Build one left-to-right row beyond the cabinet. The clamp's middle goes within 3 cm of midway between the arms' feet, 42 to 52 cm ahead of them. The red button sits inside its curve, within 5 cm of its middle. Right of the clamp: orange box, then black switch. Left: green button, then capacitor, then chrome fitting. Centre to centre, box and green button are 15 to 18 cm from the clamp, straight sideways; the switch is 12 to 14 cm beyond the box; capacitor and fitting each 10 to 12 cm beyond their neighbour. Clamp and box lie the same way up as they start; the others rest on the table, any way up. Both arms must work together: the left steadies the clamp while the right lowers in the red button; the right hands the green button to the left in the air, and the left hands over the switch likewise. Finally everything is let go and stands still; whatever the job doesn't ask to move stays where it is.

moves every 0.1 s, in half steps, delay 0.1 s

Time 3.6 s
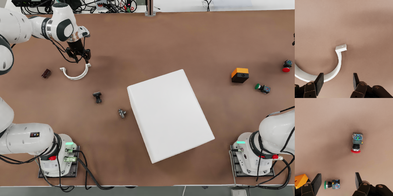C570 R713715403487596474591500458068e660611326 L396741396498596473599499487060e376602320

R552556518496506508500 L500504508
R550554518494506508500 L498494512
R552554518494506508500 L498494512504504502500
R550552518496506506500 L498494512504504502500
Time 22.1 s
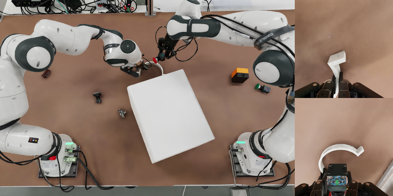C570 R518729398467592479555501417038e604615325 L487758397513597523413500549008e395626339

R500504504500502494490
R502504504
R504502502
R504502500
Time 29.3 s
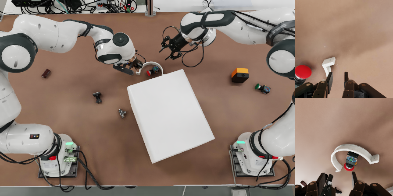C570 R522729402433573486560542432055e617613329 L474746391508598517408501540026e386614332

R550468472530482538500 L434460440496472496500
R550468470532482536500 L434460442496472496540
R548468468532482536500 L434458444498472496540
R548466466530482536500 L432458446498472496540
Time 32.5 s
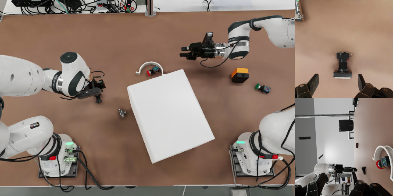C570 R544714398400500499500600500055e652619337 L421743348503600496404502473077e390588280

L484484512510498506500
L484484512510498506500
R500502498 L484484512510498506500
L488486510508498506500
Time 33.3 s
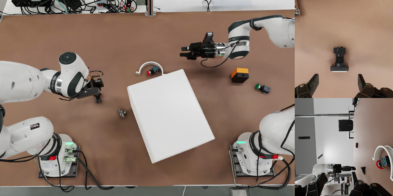C570 R544713398400500499500600500055e652619336 L418740349499600501404500473077e392588275

L506504496
L506504496
L506504496
L506504498
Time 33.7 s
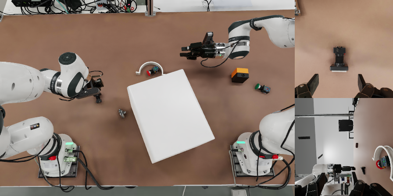C570 R545713398400500499500600500055e652619336 L418741349499600501404500472077e392588275

L506504498
L504504498
L504502500
L504502500
L504502500
L504502502
L504502502
L502518506
L502532510500502498500
L500546514
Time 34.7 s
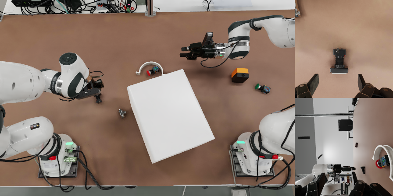C570 R544714397400501499501600500055e652619336 L418742349499600500404499472077e391588278

L502556514500504496500
L506560510498504492500
L514562506496502490500e393530652
L520560506496500488500e409538638
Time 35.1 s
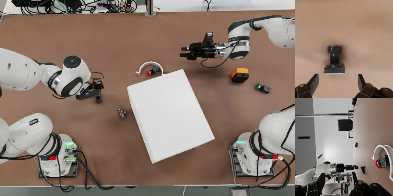C570 R544714397400501499501600500055e652619336 L416749350496600502403496474077e383590292

L520560504496500490500
L520552502496502492500
L520542504
L516522508
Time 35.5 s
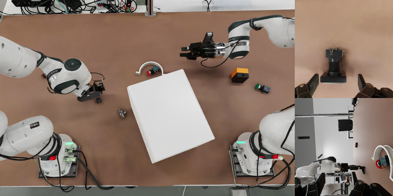C570 R544714398400501499501600500055e652619336 L417757349500600498404499473077e374594307

L512508512
L508500512506504500500
L504496512506504500500
L504496510506502500500
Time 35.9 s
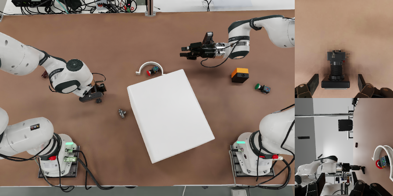C570 R544713398400501499501600500055e652619336 L418759350500600498404500473077e374596311

L504496508
L502498506502502500460
L500498502502502500460
L498498502500500500460
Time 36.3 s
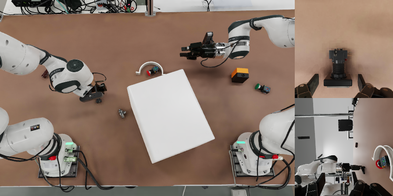C570 R544713398400501499501600500055e652619336 L419759351500600500403500474061e374596311

L496498500500500500460
L496498498500500502460
L496500498500500502460
L496484498500500502460
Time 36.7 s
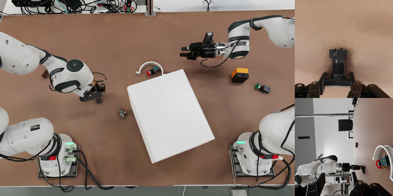C570 R544713398400500499500600500055e652619336 L419759351501600500403501474048e374596311

L496470498
L496444498
L486424498
L470418494504504506490
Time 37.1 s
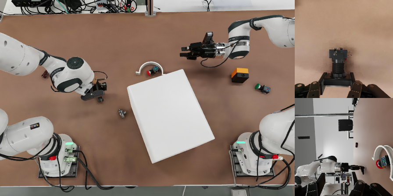C570 R544713398400500499500600500055e652619336 L424753352505600498404504473048e376594305

L454422490506504512490e641458295
L448446488506504514490e629472328
L454462490508504514490e605484364
L466474496508504512490
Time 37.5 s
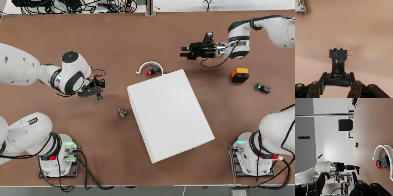C570 R544713398400500499500600500055e652619336 L421745351504600498404504473048e385589290

L476486496506504510490
L484496494502504506490
L488500490
L490502490
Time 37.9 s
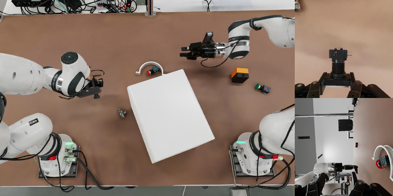C570 R544713398400500499500600500055e652619336 L419743352501600501403501474048e391589282

L492502492
L494500496
L494498498
L494496502
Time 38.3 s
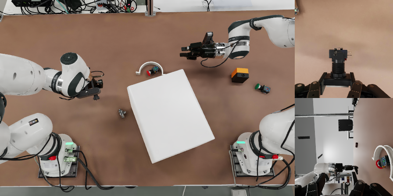C570 R544713398400500499500600500055e652619336 L419744350501600500403501475048e391589282

L494496502
L496498502
hold
hold
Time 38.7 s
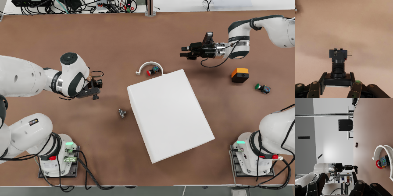C570 R544713398400500499500600500055e652619336 L418743351499600501403499475048e392589280

hold
hold
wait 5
R498502500500500500527 L520496506498484490490
R496502502500500500527 L536492514498472484490
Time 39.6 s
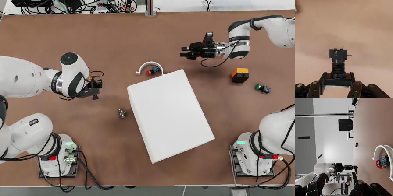C570 R544713398400500499500600500055e652619336 L418743351500600500404500473048e392589280

R494502502500500500527 L554488522496460476490
R492500504500500500513 L568482528496456472490
R492500506 L578482530494452470490
R490502508 L582484530492450468490
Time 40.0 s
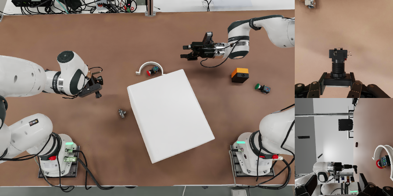C570 R544713398400500498500600500082e651619336 L423741354509600501411509455048e392589281

R490502510 L582486530488450466490
R490504510 L582486530486450466490
R490504512 L580486532484450466490
R490506512 L582486532484448466490
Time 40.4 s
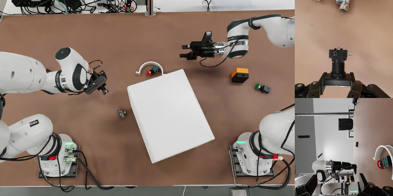C570 R542713398400500497500600500082e651619337 L432738357522597502426518435048e390589284

R488506514 L582486532482450466490
R488508514 L580486532480450466490
R488508514 L578486534478450466490
R488508516 L578486534476450466490
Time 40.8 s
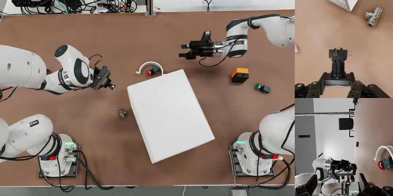C570 R541712398400500497500600500082e650619337 L441736360536593501447522418048e387589289

R488508516 L578486536476452466490
R488508516 L576486538474452466490
R486508516 L574486538472454466490
R486508516 L574486540470454468490
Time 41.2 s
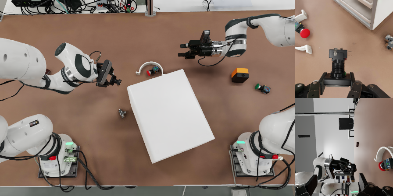C570 R540712399400500497500600501082e649620337 L450733364548588501469518407048e383590295

R486508516 L572486542468454468490e460526580
R486508516 L572486542468454466490e462530580
R488506518 L572486540466456466490
R488506518 L572488536464458468490
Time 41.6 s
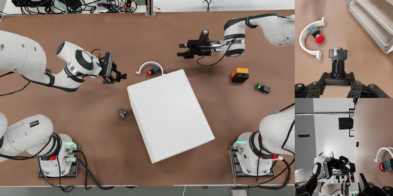C570 R539712400400500496500600501082e649621338 L459730368560580502492509401048e379592302

R486506518 L572486538462460468490
R486506518 L572486540460460468490
R486506516 L572486540458462466490
R484506518 L570488540458462466490
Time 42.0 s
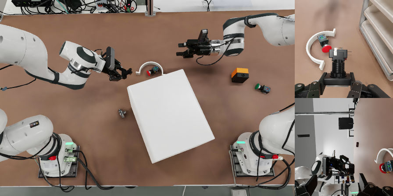C570 R537712401400500496500600501082e648621338 L468727371570571502510492401048e376596310

R484506518 L570490540456464466490
R484506518 L570490542456464468490
R484506518 L570490542454466468490
R486506518 L568490542454468468490
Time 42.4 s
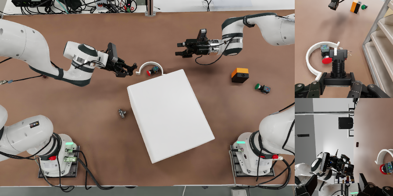C570 R536712401400501496501600501082e647622339 L477725375579561501524471407048e372600317

R486504518 L568490542452470468490
R484504518498506502500 L566492544452470468490
R484504518498506502500 L566492544450472468490
R482504518498506500500 L564492544450472468490
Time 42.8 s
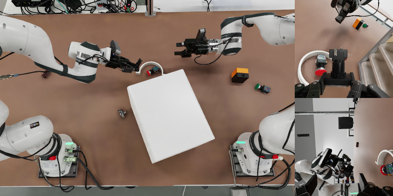C570 R535712402400500495500600501082e647622339 L486721378587549501529449419048e369606325

R482504518498506500500 L564494544448474468490
R482504518498506500500 L564494544448476468490
R484502518500506500500 L564496544448478470490
R484502518498508500500 L562496546446478470490
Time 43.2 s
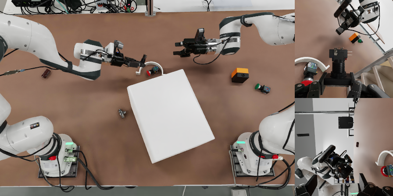C570 R533712402400501495501600501082e646623340 L494718382593536500528428436048e368614332

R484504518498508502500 L562498546446480470490
R482504518498508502500 L562498546446482470490
R482502518498508502500 L562500546446484470490
R482502518498508502500 L560500546444486470490
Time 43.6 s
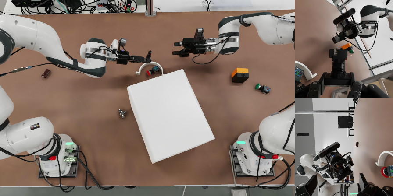C570 R532713402400501495501600501082e645623340 L503715386597524500521412457048e368622339

R482500518498508502500 L558502544446488470490
R482500518498508502500 L552504542450490474490
R484500520498508502500 L542508538458492478490e514568536
R484500520498510502500 L534512534464492482490
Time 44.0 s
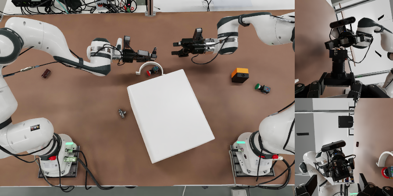C570 R531713402400501494501600502082e645624341 L511712389599511500511403479048e369630344

R486502518498510502500 L528512532468494486490
R486502518498510502500 L524512528472496488490
R486500518498510502500 L522512526474496488490
R488500518498510502500 L520514524476496490490
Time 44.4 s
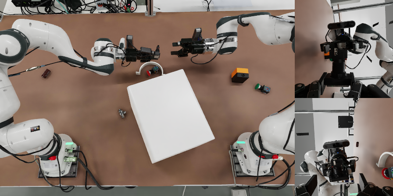C570 R530713402400501494501600501082e644624341 L515711392600505500505401490048e371634346

R488500518498508502500 L516518524478496490490
R486500518498508502500 L512520522482496492490
R482500518498508502500 L508520520484496494490
R484500514498508502500 L504522518486498496490
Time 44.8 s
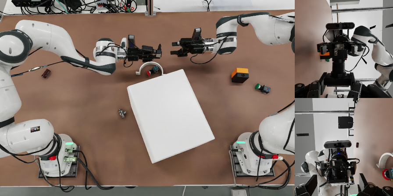C570 R529713403400501495501600501082e644624341 L517710393600501501501400495048e371636347

R488500512498506502500 L502522516488498498490
R492500512498506500500 L502522514490498498490
R496500512498506500500 L500522512492498498490
R496500512498506500500 L500520510494498498490
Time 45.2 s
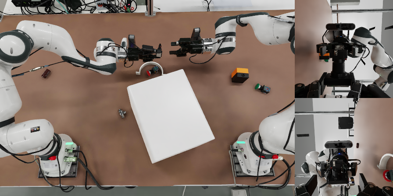C570 R528713404400501496501600501082e644625341 L517711394600501501501400498048e372638348

R496500510498506502500 L500516508
R496498508 L502508504
R498500504
L500496498
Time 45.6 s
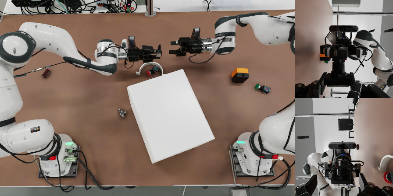C570 R527713405400500498500600500082e644625342 L517714395600499503499400501048e372640349

L500496496
L498496496
L498496494
L498496496
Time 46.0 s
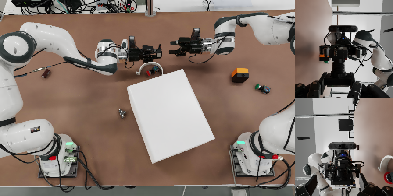C570 R527713405400500498500600499082e644625342 L517714395600499502499400500048e372641349

L498496496
L498496496
L498496496
L496498498
L496498498
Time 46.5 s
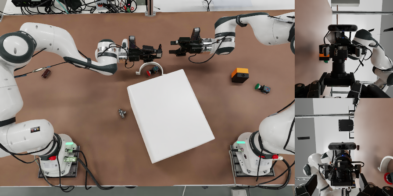C570 R527713405400500498500600500082e644625342 L518713395600499502499400500048e372641349

L496500498
L496500498
R488500498 L496502498
R476500498 L496502496
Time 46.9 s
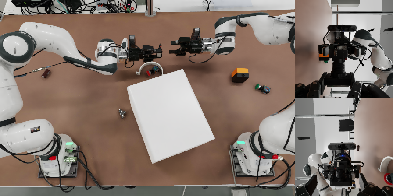C570 R527713405400500498500600500082e644625342 L518713395600499502499400500048e372640349

R460500498 L496504496
R450502500 L496504496
R448504502 L496504496
R452506502 L496504496
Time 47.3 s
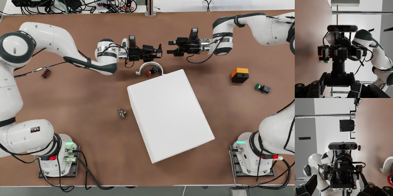C570 R522712404400499499499600500082e643626342 L518713395600500502500400500048e372640348

R458506504 L496502498
R466506504
R470506506
R472506506
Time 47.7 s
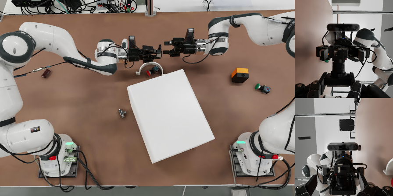C570 R518712404400499498499600500082e641627343 L517713394600500502500400500048e372640348

R474506506
R476506504
R476506504
R480506504
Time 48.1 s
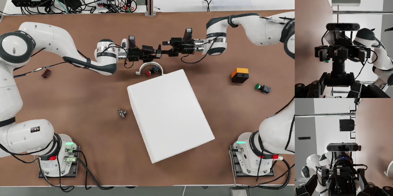C570 R515712404400499498499600500082e639628344 L517713394600500502500400500048e371640348

R484506504
R488506504502500498460
R490506502502500498460
R492504502502500498460
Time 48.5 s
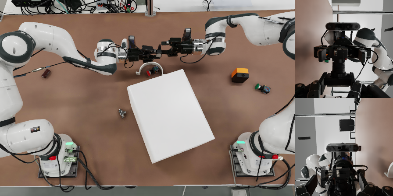C570 R514712404400499499499600500065e639628344 L517713394600500502500400500048e371640348

R494504500500500498460
R498504502500500498460
R500500500500498498460
R502500500500498498460
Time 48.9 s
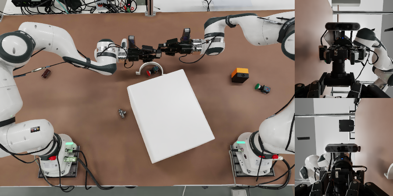C570 R513713405400500499500600500041e638629344 L517713395600500502500400500048e371640348

R502500498500498498460
L504500498
L504500498
L504500498
L504500498
L504500498
L504500498
L504500498
L504500498
L504498498
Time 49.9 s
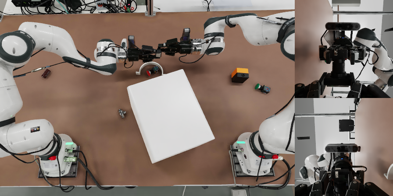C570 R513713405400500499500600501041e637629344 L517713395600500502500400500048e371640348

L504500498500500500532
L504500498500500500532
R506500498 L504500498500500500532
R508500498 L502500500500500500526
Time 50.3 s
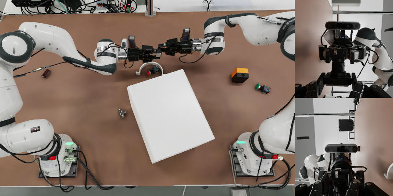C570 R514713405400501499501600501041e637628344 L518713394600500501500400500067e371640348

R534504494500498492490 L468502506498500500512
R560508492498498486490 L436504510498498502500
R584512490498498478490 L410504508
R574506484498498482490 L416502502
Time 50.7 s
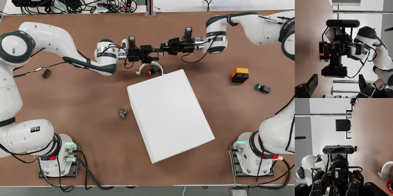C570 R520716407400507498507600501041e638626342 L515714394600500502500400501080e370639348

R570510476498498472490 L416500490494502508500
R564518470496496464490 L420502480490502514500
R564528468496496454490 L424504466484502522500
R564530466496496450490 L424506458480502530500
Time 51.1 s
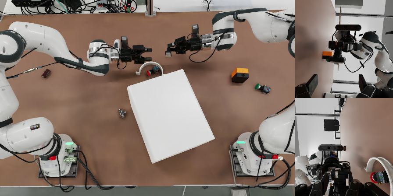C570 R530719408403523497523597500041e638619337 L504715394600503503503400506080e364634345

R564532466496496446490 L426510452474498538500
R564536464494494446490 L430510450472496542500
R562538464494494446490 L432512450470494544500
R562540466494494446490 L432512452470492544500
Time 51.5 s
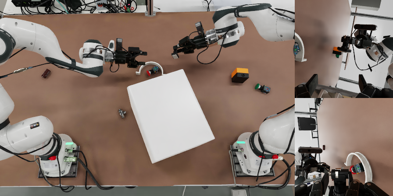C570 R540723407413550495550587499041e635611331 L497717387598521501520404521080e363623339

R564544466494494446490 L432512454472488544500
R564546466494494448490 L432512456472486544500
R564546464494494448490 L432510456472484542500
R564548464494494448490 L432510458474482542500
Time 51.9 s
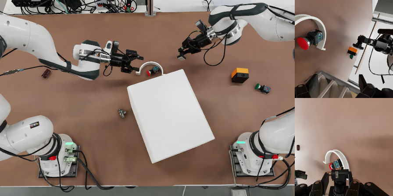C570 R550728406431572493573569499041e630606325 L490720380591540501537415537080e366611330

R564548464494494448490 L432510458474480542500e550412400
R564548464492494448490 L432510460476480542500
R566550464492494448490 L432508460478480542506
R566552466492494448490 L434508460478480544506
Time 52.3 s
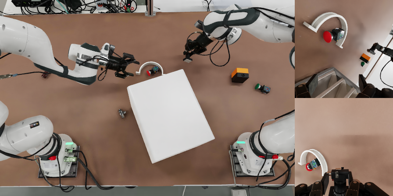C570 R560733405455589491589545499041e625605322 L482723373582557502547430554080e372602319

R566552466492494448490 L436508460480478544506
R566552466490494448490 L438510460482476544500
R564558466488494450490 L438510458484474546500
R562564470486494450490 L436510456484472546500
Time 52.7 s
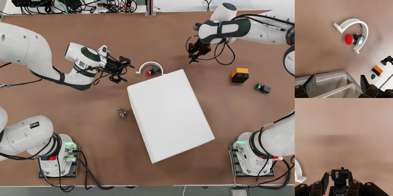C570 R570739403481598490598519499041e621605321 L474726366569573502553448568086e379595307

R548580476488494462490 L436508456484470546500
R534598482488494472490 L436506458486468546500
R520604484488494482490 L440506456488466544500
R512602488488494490490 L444508454488464540500
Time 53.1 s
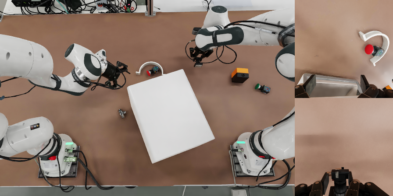C570 R577745401498599488600502500041e617607322 L466729359551586501550469581086e386590294

R506588492490496494490 L454510450488460534500
R502574492492496496490 L462512446488456530500
R502558492494496496490 L472512444488454526500
R500550490494494498490 L480512442490452522500
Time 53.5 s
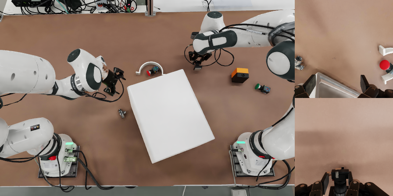C570 R577753402499599487600501500041e615611326 L461732349538593501535485593086e391589283

R500542488494494498490 L484512444492450520500
R500538486492494498490 L486514444492450518500
R500536486492494498490 L486514444494450518500
R500536486492494498490 L486512446494450518500
